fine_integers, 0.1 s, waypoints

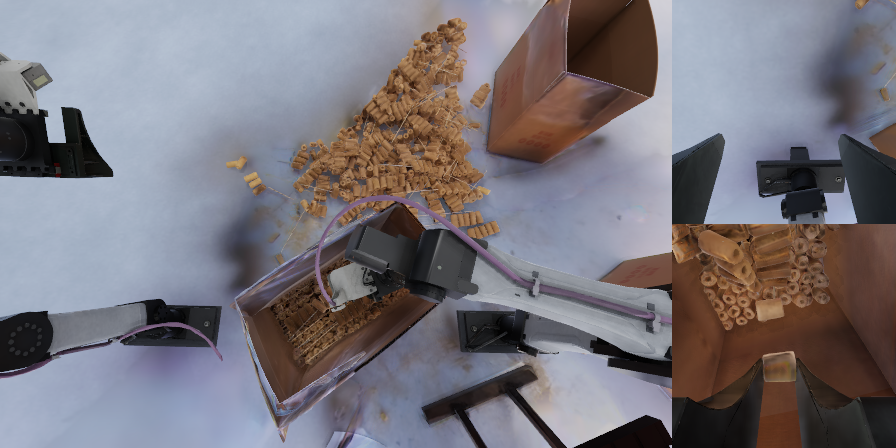R 129 -100 248, 4 22 -98, 92 37 11, 23. L 272 457 413, 46 -2 -89, -3 -100 0, 87. Camera 53 6 830, 28 1 -96, 2 -100 -1
12911,-10036,24807,-16903,-25209,-3046,2285,27161,45717,41252,30427,-392,7356,8682

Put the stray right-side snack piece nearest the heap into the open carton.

12845,-9653,20941,-16200,-26149,-2587,2002,27119,45705,41228,30457,-384,7336,8700
